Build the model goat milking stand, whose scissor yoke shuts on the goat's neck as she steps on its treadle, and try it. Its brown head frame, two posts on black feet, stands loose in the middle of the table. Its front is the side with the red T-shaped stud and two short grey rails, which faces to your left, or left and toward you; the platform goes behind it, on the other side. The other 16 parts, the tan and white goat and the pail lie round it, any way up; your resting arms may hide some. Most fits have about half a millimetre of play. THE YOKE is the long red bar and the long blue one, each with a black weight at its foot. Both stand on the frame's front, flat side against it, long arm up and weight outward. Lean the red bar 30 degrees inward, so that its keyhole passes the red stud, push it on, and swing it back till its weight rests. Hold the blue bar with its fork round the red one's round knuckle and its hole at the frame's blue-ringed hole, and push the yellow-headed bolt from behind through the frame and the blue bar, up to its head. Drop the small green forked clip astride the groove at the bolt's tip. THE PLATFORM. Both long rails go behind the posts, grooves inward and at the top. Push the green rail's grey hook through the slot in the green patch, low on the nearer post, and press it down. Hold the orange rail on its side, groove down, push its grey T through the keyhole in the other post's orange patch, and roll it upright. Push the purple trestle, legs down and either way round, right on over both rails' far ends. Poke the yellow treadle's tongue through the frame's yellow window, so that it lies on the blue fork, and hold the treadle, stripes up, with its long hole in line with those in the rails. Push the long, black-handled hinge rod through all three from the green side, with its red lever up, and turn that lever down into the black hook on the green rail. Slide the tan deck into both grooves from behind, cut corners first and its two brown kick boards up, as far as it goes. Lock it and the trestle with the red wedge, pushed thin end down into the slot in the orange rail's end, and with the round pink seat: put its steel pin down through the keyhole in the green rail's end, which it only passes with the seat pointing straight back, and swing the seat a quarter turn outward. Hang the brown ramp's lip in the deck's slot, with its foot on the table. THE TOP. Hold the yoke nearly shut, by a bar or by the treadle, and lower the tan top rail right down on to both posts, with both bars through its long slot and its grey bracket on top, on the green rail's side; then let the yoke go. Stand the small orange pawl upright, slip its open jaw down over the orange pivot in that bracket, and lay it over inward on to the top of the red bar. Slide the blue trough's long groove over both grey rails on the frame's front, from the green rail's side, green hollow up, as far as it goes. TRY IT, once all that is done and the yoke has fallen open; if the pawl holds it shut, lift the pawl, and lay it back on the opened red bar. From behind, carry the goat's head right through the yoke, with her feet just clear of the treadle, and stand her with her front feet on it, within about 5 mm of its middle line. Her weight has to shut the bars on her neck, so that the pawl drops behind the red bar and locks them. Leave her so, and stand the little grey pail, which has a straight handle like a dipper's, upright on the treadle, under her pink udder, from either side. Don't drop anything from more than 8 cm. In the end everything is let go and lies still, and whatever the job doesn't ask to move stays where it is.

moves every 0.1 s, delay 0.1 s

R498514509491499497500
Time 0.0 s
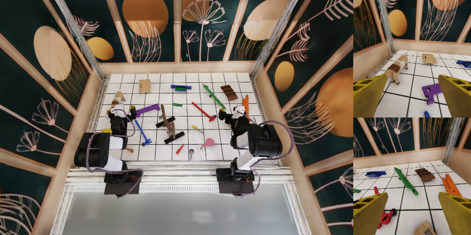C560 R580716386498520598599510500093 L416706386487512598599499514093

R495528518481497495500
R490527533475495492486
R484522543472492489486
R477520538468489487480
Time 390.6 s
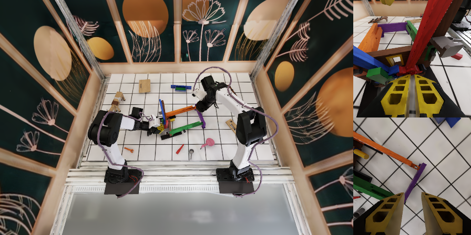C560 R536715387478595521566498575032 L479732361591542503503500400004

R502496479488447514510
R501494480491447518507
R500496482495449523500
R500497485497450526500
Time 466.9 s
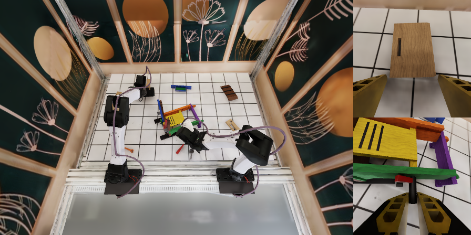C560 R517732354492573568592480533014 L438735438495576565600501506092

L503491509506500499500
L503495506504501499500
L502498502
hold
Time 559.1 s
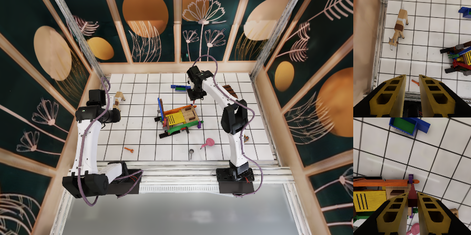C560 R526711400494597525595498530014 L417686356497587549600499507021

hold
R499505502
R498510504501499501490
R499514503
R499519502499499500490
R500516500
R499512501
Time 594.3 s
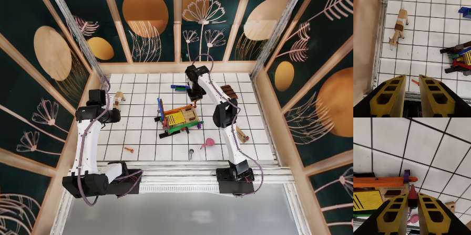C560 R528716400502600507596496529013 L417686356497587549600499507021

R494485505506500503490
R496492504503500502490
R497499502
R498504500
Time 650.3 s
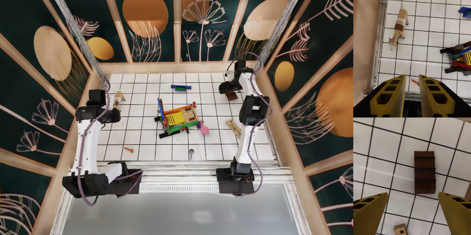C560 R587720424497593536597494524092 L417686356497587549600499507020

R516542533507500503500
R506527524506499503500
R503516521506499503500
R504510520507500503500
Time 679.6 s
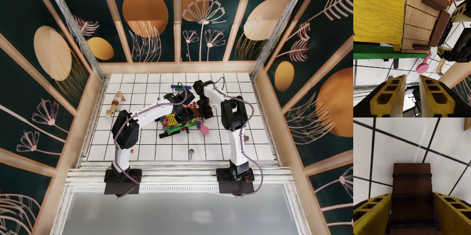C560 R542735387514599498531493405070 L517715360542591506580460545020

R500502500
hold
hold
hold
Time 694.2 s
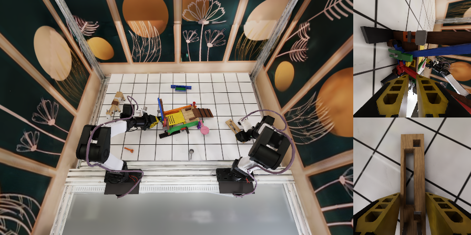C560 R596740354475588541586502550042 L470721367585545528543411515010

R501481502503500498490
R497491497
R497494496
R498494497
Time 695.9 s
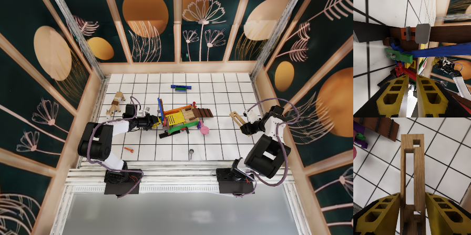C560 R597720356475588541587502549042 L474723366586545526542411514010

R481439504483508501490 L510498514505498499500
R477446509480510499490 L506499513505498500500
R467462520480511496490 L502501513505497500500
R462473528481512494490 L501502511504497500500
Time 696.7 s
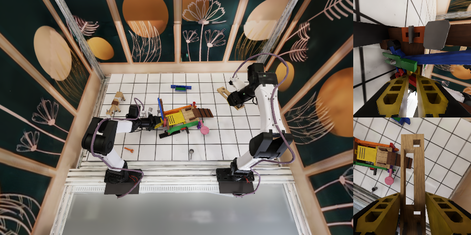C560 R570680374481594530589503546042 L477727368586544525542410512010

R440503524498517491490 L500498507502497500500
R438504522501517492490 L500498507502497500500
R436506516503517493490 L500499507502497500500
R435506513505517494490 L500499507502497500500
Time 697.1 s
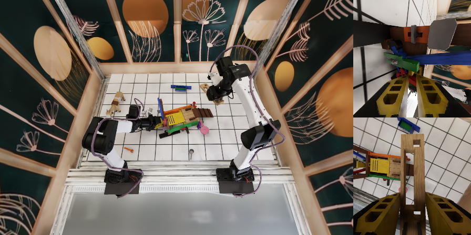C560 R545678379486595529591501542042 L477727368586544525542410512010

R435507507506516495490 L500499505
R434508503508516496490 L501499504
R435508497509515497490 L501499502
R434508494510514498490
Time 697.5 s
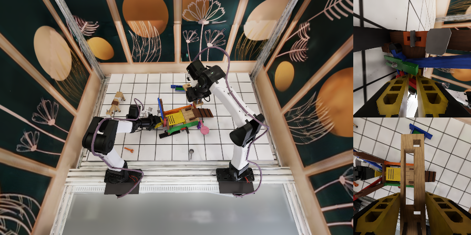C560 R520678376488594533593500536042 L477727369586543527542410512010

R435508489510513499490
R436508485511513500490
R440509481510511501490
R443508480510509502490
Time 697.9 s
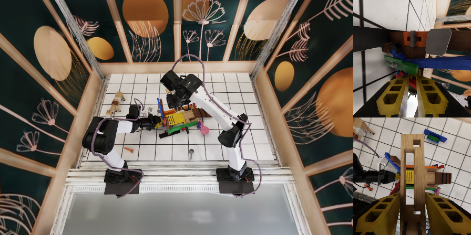C560 R495679367485591539594501533042 L477727369586543528542410513010

R461512488509506500490
R477515496507505498490
R491515507507505497490
R495512515507506497490
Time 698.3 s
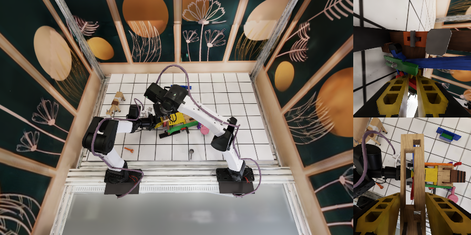C560 R483680357483590540594503534042 L477727369586543528542410513010

R496508517507505498490
R495504518508505499490
R495504517508505499490
R495504517508505499490
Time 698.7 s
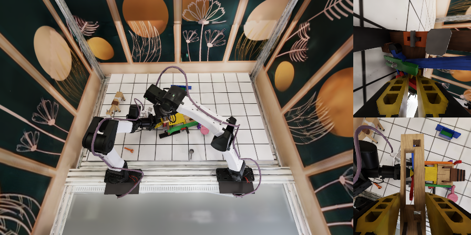C560 R483682357485590540594501533042 L477727369586543528542410513010

R495504516507504499490
R495505513505503499490
R497504508503502499490
R498501504
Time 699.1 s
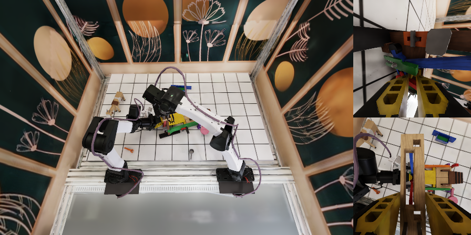C560 R482683361487588545595499530042 L477727369586543528542410513010

R500498501
R500497500
R500498500
R500498499
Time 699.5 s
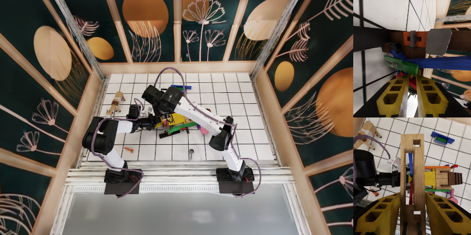C560 R482683362488588546596498530042 L477727369586544528542410513010

R500498499
R500498499
hold
hold
R501502498
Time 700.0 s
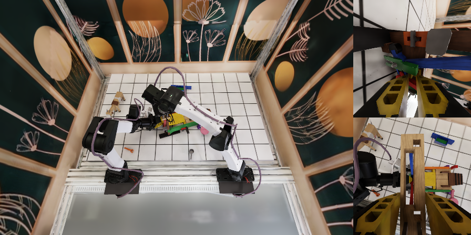C560 R482682362487587547596499529042 L477727369586544528542410513010

R501502498
R501502498 L498497500500500501500
R501502499 L497495499499500501500
R501502499 L499493501500500501490
R501502498 L501492502500500500490
R501502498 L502491503
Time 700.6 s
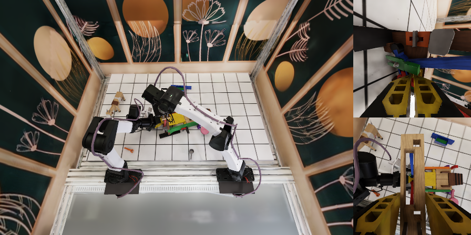C560 R482682362487587547596499529042 L477728369585544528542410513001

R501502498 L503492503502501499500
R501502499 L503493503
R501502499 L503495503
R501502499 L503497503
R501502499 L503499503
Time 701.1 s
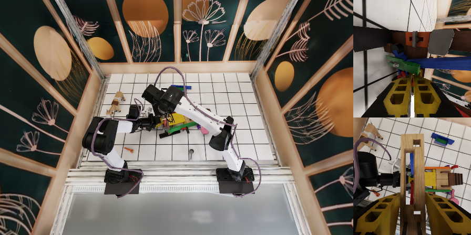C560 R482682362487587547596499529042 L477728369585545528543410513000

R501502498 L503502503
R501502498 L503504502
R501502499 L502504501500501499500
R501502499 L501504499
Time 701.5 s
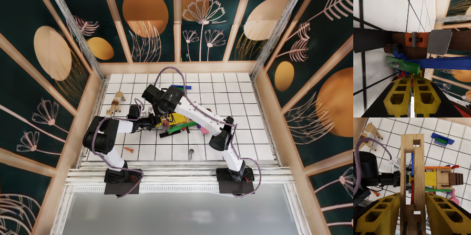C560 R482682362487587547596499530042 L477728370585544529542410511000

L501504498
L500504498
L500504498
L501504498
L501504498
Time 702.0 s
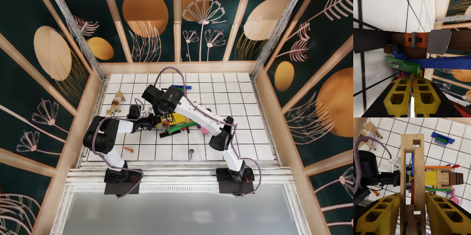C560 R482683362487588546595499530042 L477728370585543529542410511000

L500504498
L500504498
L500503498
L500503498
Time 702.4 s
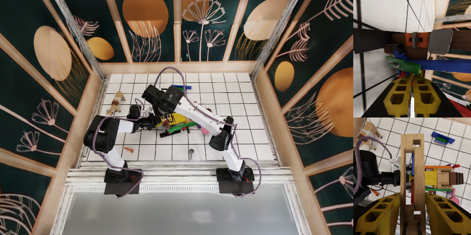C560 R482683362487588546595499530042 L478728370586543529542410510000

L500501498
L500501498
L500501498
L500501498
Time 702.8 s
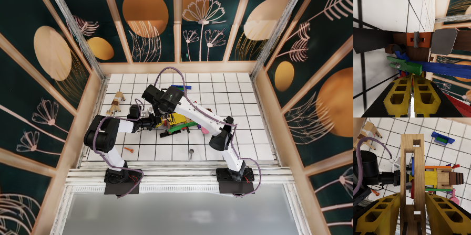C560 R482683362487588546595498530042 L478728370586543529542410510000

L500501498
L500501498
L500501498
L500501498
L500501498
L500501498
R501500501501502500490
R501501502501504501490
R501502503501504501490 L500502498
R500501504502505501490 L500502499
R499498504502503501490 L500503499
R499497504503502501490 L500504499
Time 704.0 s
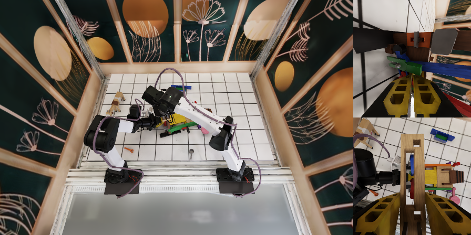C560 R482685361489589545596498528042 L478729370586543529542410511000

R499497504503502501490 L500503499
R499497504503502501490 L500502499
R499497504503502501490
R499496504503502501490
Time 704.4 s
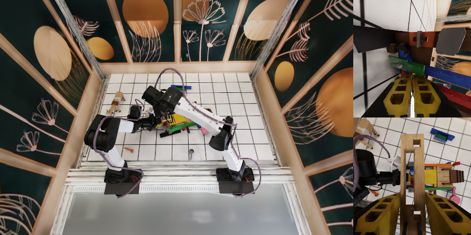C560 R482685361489589545596498527042 L478729370585544528542410512000

R499496504503501501490
R498497504
R498497503
R497497502
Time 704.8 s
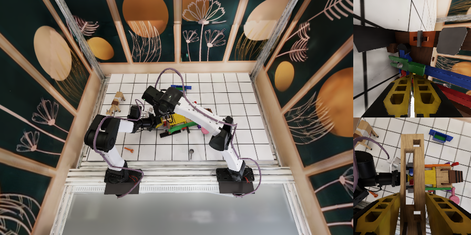C560 R483685362490588546596497526042 L478730370586544528542410512000

R497498502
R498498501
R498498500
hold
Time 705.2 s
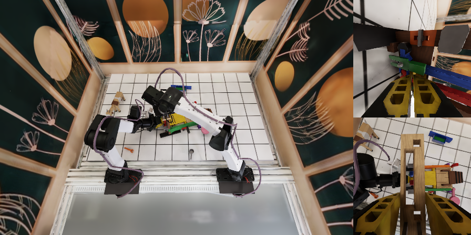C560 R482684362489588547597498526042 L478730370586544528542410512000

hold
hold
R498500500500499502490
R496500501501498503490
R498501501501498503490
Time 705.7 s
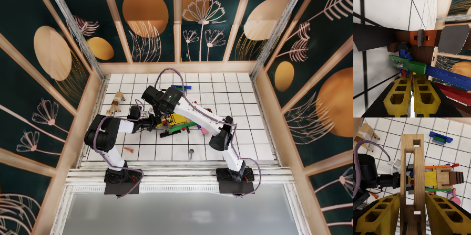C560 R482685363489588547597498526042 L478730370586544528542410512000

R501495500501498504490
R502491500502498505490
R502490499502498505490
R503493498501498503490
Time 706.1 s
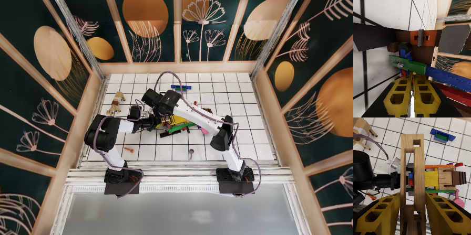C560 R481689363490588547596497526042 L478730370586544528542410512000

R505497497500499502490
R505497498
R505496497
R505497498
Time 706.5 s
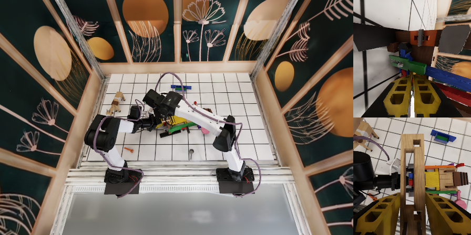C560 R481689363488587548597499526042 L478730370586544528542410512000

R505497497
R505497497
R505497497
R505497497
R505497497
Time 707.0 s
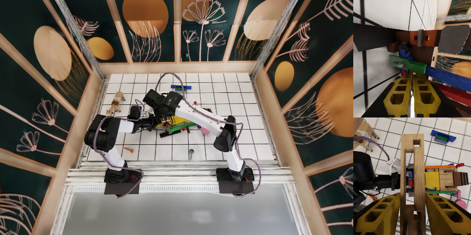C560 R482689363487586549596499526042 L478730370586544528542410512000

R504497497
R503497497
R502497497
R501498498
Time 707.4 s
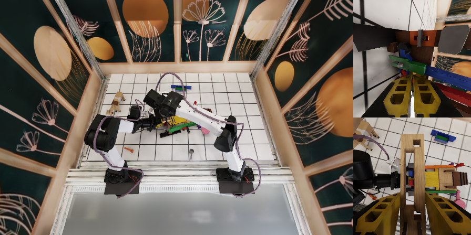C560 R482689362487587548596499527042 L478730370586544528542410512000

R501498498
hold
hold
R500498501
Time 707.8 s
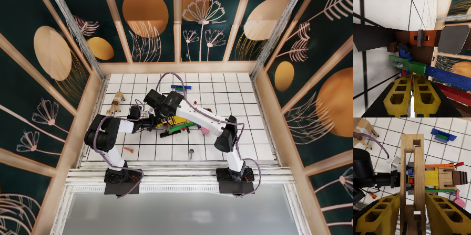C560 R483689362487587547596499528042 L478730370586543528542410512000

R499498501
R499498501
R499498501
R499498501
R499498501
R499498501
R499498501
R500498502500500500490
R500498503
R501499503
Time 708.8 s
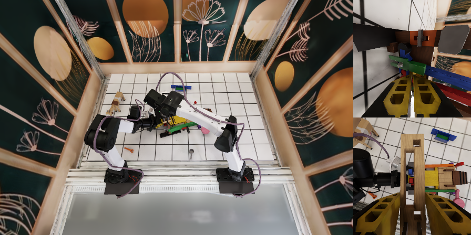C560 R483689362487587547596499528042 L478730370586543528542410512000

R501503503
R502505502
R502505502
R502506503
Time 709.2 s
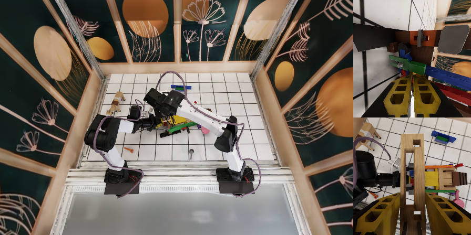C560 R482687362486587548596500528042 L478730370586543528542410512000

R502506503
R501506502
R501505502
R500505501
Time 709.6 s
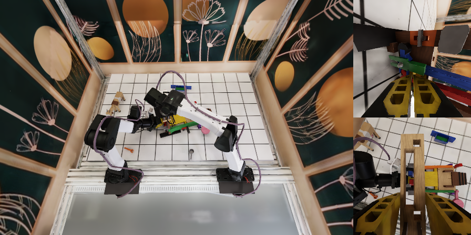C560 R483687362486587548596500528042 L478730370586543528542410512000

R499505501
R499505501
R499504501
R499504500
R499504500
R499504500
R499504500
R499504500
R499503500
hold
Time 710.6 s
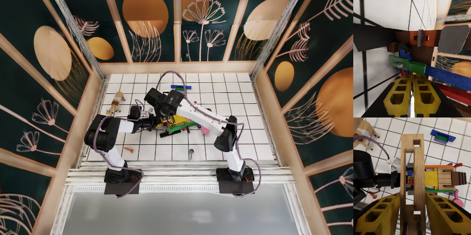C560 R483688362487587547596499528042 L478730370586543528542410512000

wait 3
R499500500
R499501501500500501490
R500502501
R500503501
R500503501
R500503501
R501503501
R500503501
R500500501
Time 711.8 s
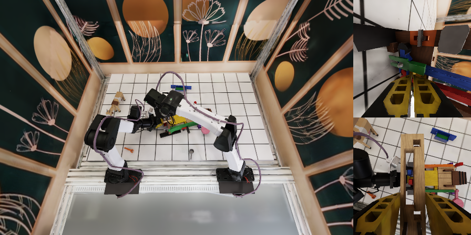C560 R483690362488588546596498528042 L478730370586543528542410512000

R499496501
R499495500
R499493500
R500493500
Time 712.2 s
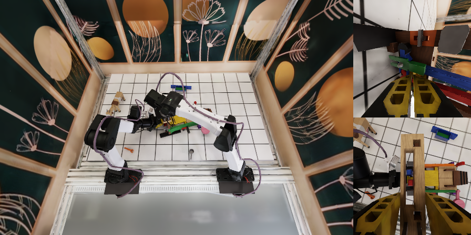C560 R483691363489588546596498528042 L478730370586543528542410512000

R500493500
R500493500
R500493500
R500494500
R500497500
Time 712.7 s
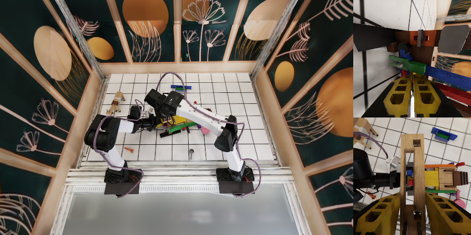C560 R483690363487587547596499528042 L478730370586543528542410512000

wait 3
R499502501
R498504501
R499508501
R500511500
